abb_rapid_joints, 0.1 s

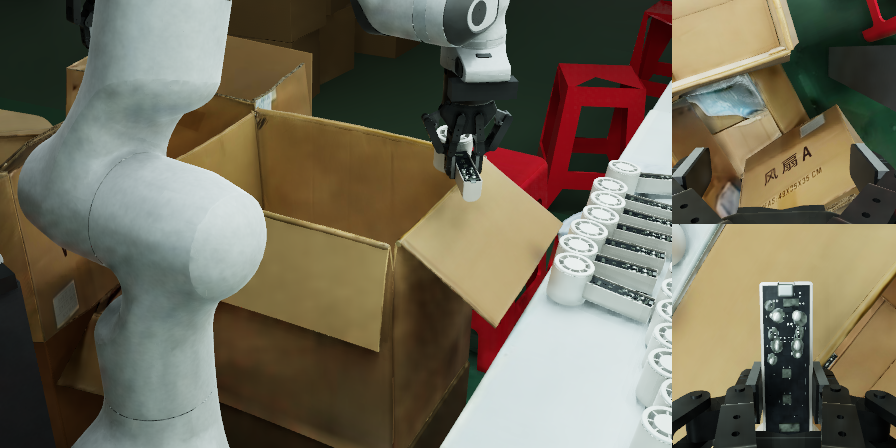R joints 12 18 -2 -114 1 132 91, 598 -207 179, 0 0 -100, -79 61 0, 26. L joints 0 -41 -1 -153 0 112 44, 325 302 318, -1 1 -100, -100 0 1, 85. Camera -314 -893 688, 60 64 -48, 73 -69 0
T_ROB_R: MoveAbsJ [11.6,18.0,-2.5,-113.6,1.2,131.6,90.9], vmax, fine, tool0;
T_ROB_R: g_MoveTo 26.5;
T_ROB_L: MoveAbsJ [0.0,-41.1,-0.9,-153.5,0.5,111.6,44.2], vmax, fine, tool0;
T_ROB_L: g_MoveTo 84.9;

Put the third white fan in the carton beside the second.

T_ROB_R: MoveAbsJ [14.5,18.8,-2.4,-112.5,1.2,131.3,100.1], vmax, fine, tool0;
T_ROB_R: g_MoveTo 0.2;
T_ROB_L: g_MoveTo 85.0;
